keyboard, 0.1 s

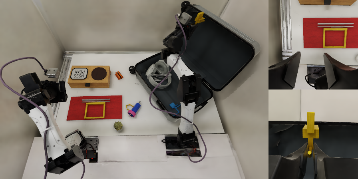R 342 499 717, 77 -41 48, 52 -3 -85, 10. L -372 672 364, -4 74 67, 100 1 5, 51. Camera 950, 1 86 52, 100 -2 0

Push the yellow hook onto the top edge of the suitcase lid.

R> d2 f1 w1 x10
